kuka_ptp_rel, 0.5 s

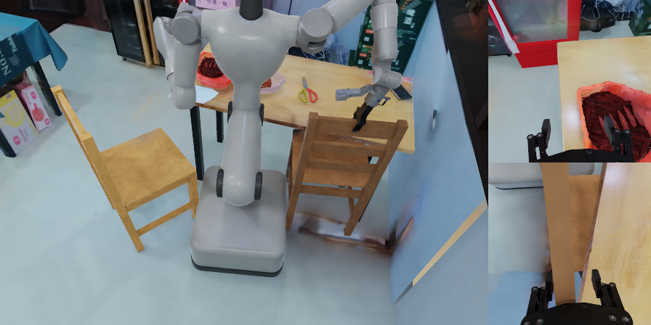R joints 124 48 104 -122 1 -18 -53, -26 -457 119, 12 19 -98, 99 -1 12, 50. L joints 2 10 -25 -115 23 53 -59, 457 333 173, 77 -21 -60, -24 -97 3, 71. Camera -1170 -72 1073, 67 4 -74, 10 -99 3

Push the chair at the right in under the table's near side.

R: PTP_REL {A1 -0.34, A2 0.42, A3 -0.69, A4 0.05, A5 -0.63, A6 0.24, A7 -0.83}
R: GRIP(70.6)
